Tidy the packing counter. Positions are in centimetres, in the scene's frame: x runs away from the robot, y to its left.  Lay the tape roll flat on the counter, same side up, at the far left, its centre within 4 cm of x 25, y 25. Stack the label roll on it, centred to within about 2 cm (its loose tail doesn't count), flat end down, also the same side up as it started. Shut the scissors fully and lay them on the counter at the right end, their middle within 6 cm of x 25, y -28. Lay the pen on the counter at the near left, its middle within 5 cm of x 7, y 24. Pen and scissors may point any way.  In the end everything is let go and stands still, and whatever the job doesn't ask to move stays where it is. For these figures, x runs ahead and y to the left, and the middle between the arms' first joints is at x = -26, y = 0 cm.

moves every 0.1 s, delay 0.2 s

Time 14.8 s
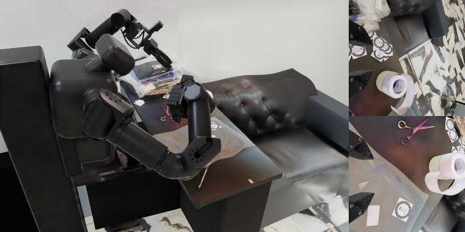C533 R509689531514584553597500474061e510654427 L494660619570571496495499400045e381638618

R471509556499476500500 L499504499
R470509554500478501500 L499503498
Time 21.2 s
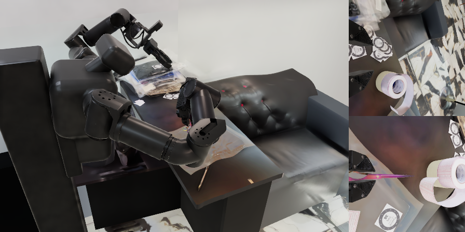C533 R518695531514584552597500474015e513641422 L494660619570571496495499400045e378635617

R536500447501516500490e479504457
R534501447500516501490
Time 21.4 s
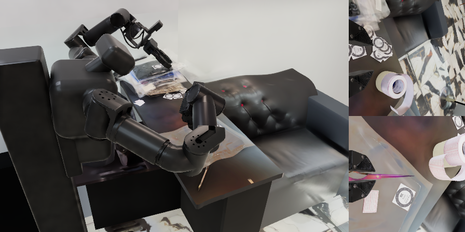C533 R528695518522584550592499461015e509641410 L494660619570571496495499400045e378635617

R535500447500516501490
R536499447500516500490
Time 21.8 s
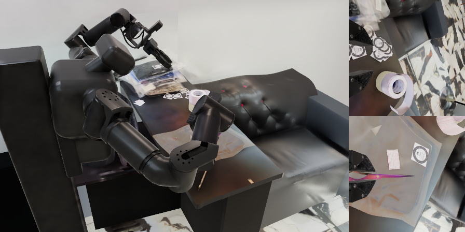C533 R542695496532584543581500441015e500639394 L494660619570571496495499400045e378635617

R536500446500516500490e479495477
R537499446501517500490e480496480
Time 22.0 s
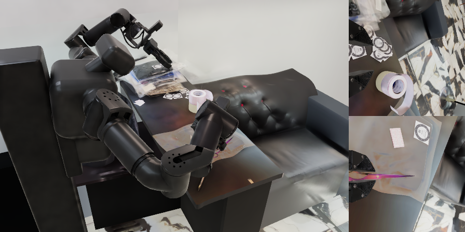C533 R548695485536584540574500433015e495637389 L494660619570571496495499400045e378635617

R530509454501514500490
R526518462500512500490
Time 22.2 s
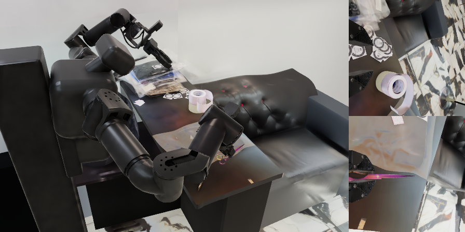C533 R556695475541584536566500425015e491636385 L494660619570571496495499400045e378635617

R511526480500506501490
R502529493
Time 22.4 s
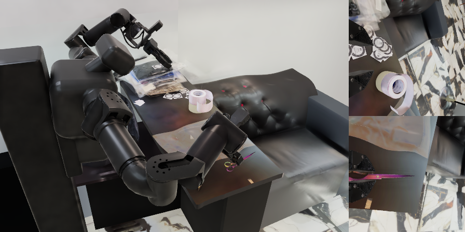C533 R562698467544584532559500419015e489636382 L494660619570571496495499400045e378635617

R497524500
R497517501
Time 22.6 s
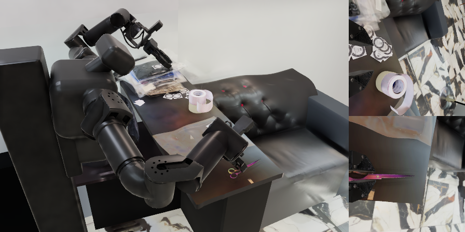C533 R563703465545584531558499418015e488637382 L494660619570571496495499400045e378635617

R499508502
R499503501
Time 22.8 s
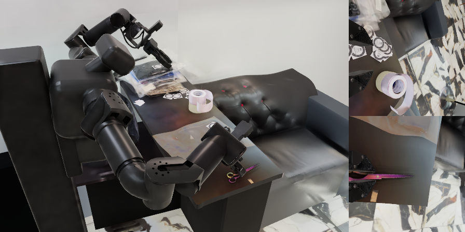C533 R562706465545584531558500418015e487637382 L494660619570571496495499400045e378635617

hold
hold
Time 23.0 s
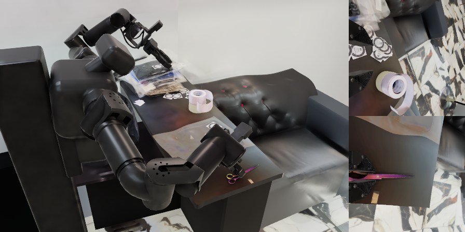C533 R562707465544584531558500419015e487638382 L494660619570571496495499400045e378635617

R500500501500500500516
R500500501500500500516
R500500500500500500514
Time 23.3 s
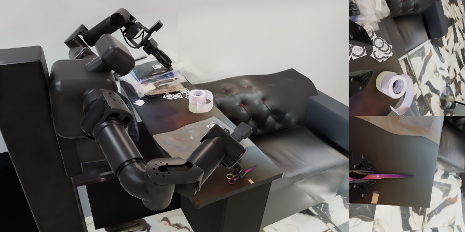C533 R562707465544584531558500419015e487638382 L494660619570571496495499400045e378635617

R500500500500500500506
hold
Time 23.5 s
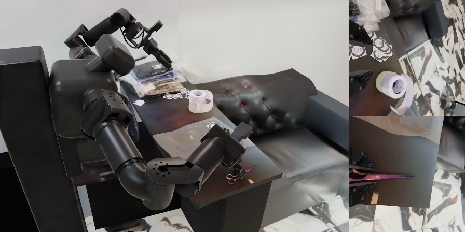C533 R562707465544584531558500419026e487638382 L494660619570571496495499400045e378635617

hold
hold
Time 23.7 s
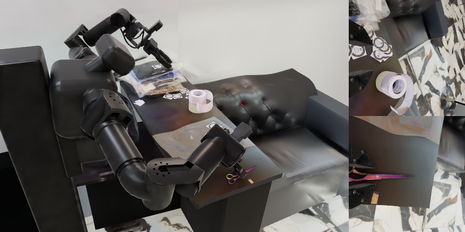C533 R562707465544584531558500419029e487638382 L494660619570571496495499400045e378635617

hold
R501489500
R501479500
R492467499500494499500
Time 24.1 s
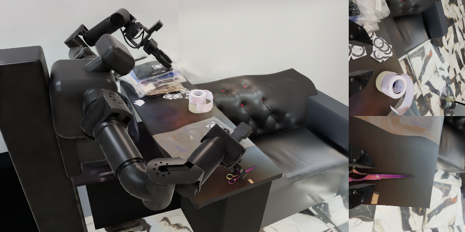C533 R561706465543584531558500419029e488637382 L494660619570571496495499400045e378635617

R480463498499488499500
R468475497498482500500
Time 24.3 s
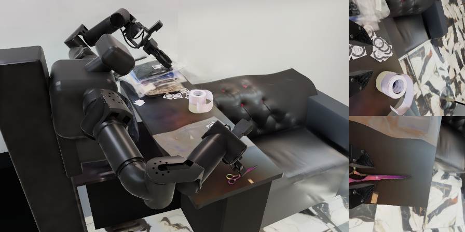C533 R560701465542585533561501421029e487635381 L494660619570571496495499400045e378635617

R460489497498477500500
R454497494498475501505
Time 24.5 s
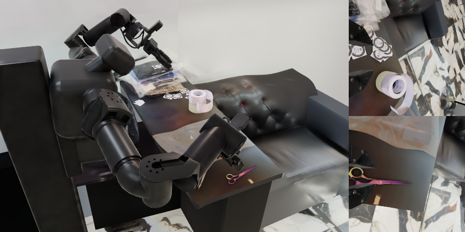C533 R554695465538585537570500429029e484632378 L494660619570571496495499400045e378635617

R453499494498476501505
R454504494498478501505
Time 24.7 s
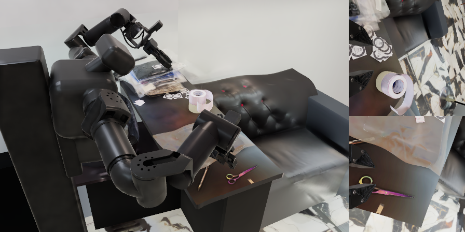C533 R545694464530585543582500443030e480628375 L494660619570571496495499400045e378635617

R453508495498480501500
R464514495498489502500
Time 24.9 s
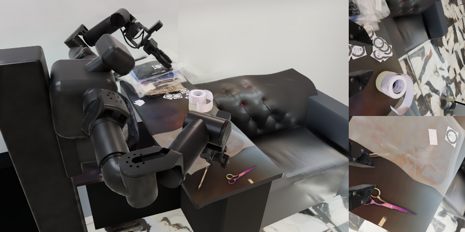C533 R536694464522586547591499458034e475624372 L494660619570571496495499400045e378635617

R477517496499497501500
R490512498
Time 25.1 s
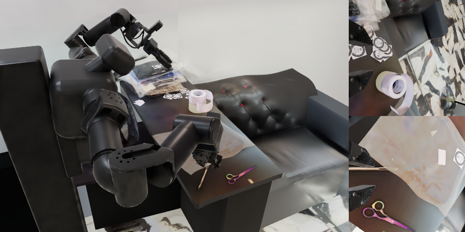C533 R530696463518586547594500465035e471621371 L494660619570571496495499400045e378635617

R494506498
R499501499
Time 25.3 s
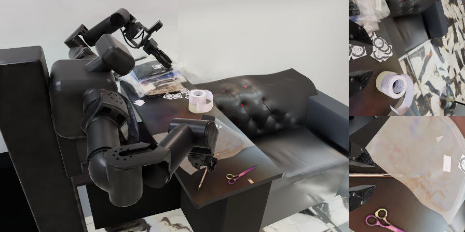C533 R526699462517586547594500467035e469620370 L494660619570571496495499400045e378635617

hold
hold
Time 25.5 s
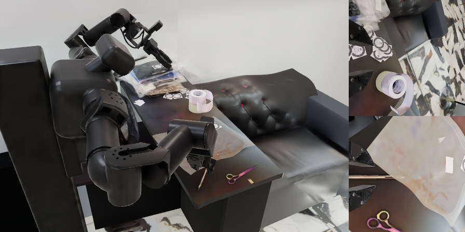C533 R526699462517586547594500467035e469620370 L494660619570571496495499400045e378635617

hold
R500503500499500500493
R502504501499501500493
R503507503500501500490
R503510503500501501493
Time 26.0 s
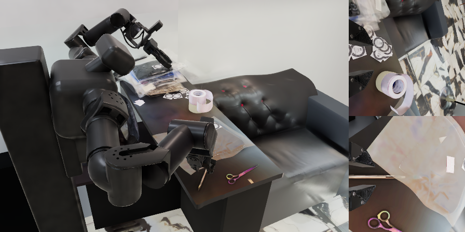C533 R526700462517587546594499466030e469620370 L494660619570571496495499400045e378635617

R502513504
R501513504
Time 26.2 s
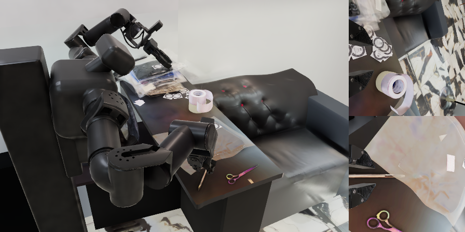C533 R527702463517587547594500466025e471622371 L494660619570571496495499400045e378635617

R500512504
R501511504
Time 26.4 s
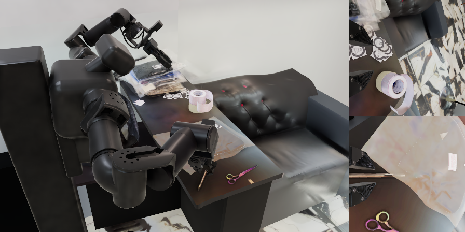C533 R527704464517587546594500465024e472623371 L494660619570571496495499400045e378635617

R501507502
R500503501
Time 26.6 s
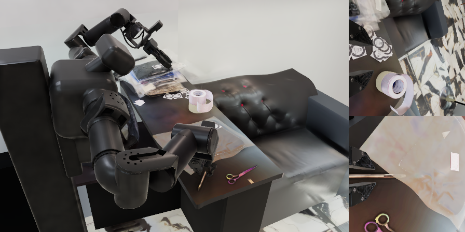C533 R527706464517587546594500465024e473624372 L494660619570571496495499400045e378635617

hold
hold
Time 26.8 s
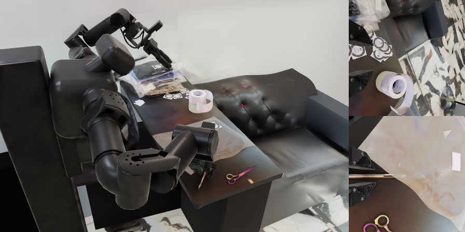C533 R527707465517587546594500466024e473625372 L494660619570571496495499400045e378635617

R500502500
R500503500
R500504500
R501505500
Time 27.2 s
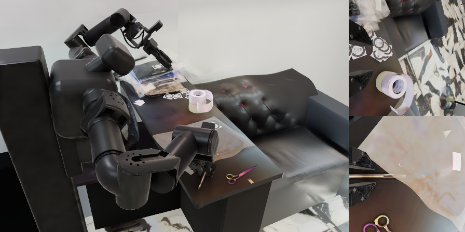C533 R527707465517587546594500465024e473625372 L494660619570571496495499400045e378635617

R500505500
R500500500
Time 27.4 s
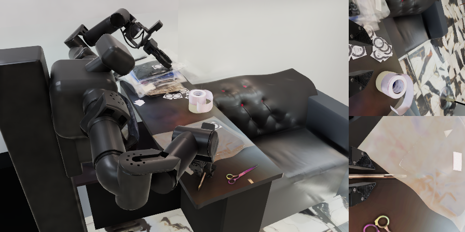C533 R528708465517587547594500466024e473625372 L494660619570571496495499400045e378635617

R500500500500500500500
hold
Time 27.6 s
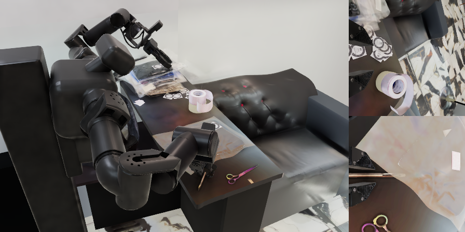C533 R528708465517587547594500466024e474625372 L494660619570571496495499400045e378635617

hold
R499500500500500500476
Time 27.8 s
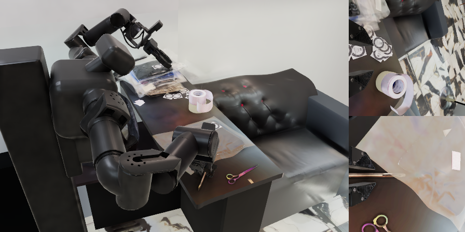C533 R528708465518587547594500465024e474625372 L494660619570571496495499400045e378635617

R499499500500500500476
R500500499500500500484
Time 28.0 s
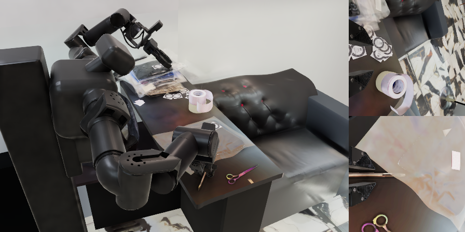C533 R528708465517586547594500466016e474625372 L494660619570571496495499400045e378635617

R501500498500500500494
R501500499500500500494
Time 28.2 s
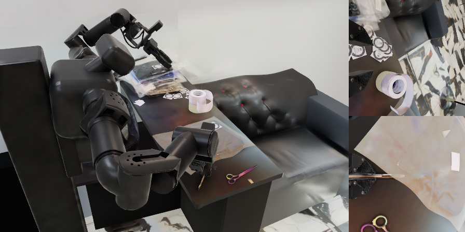C533 R528707465517586547594500466006e473625372 L494660619570571496495499400045e378635617

R500500500500500500494
hold
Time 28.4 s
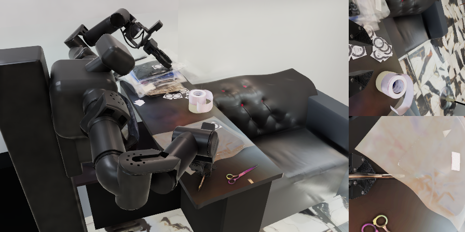C533 R528707465517586547594500466006e473625372 L494660619570571496495499400045e378635617

hold
R497499491
R493498482
R492490477
